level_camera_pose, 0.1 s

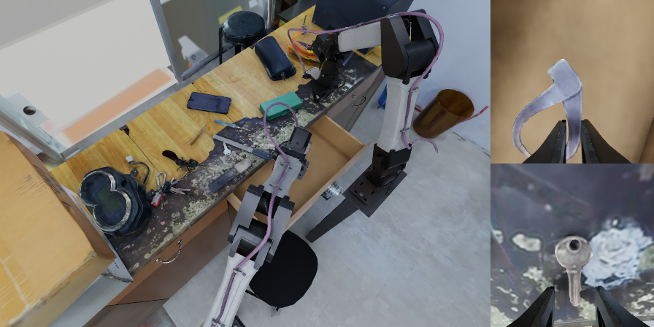R 289 746 662, 1 100 -2, 83 0 56, 29. L 168 804 397, 21 91 36, 87 -1 -49, 10. Camera 764, 0 89 45, 100 0 0
R572686415501600498583500556029 L542701349521591536587499451010

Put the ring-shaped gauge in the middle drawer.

R573692414502600493583502556028 L542716349522590537587499451003
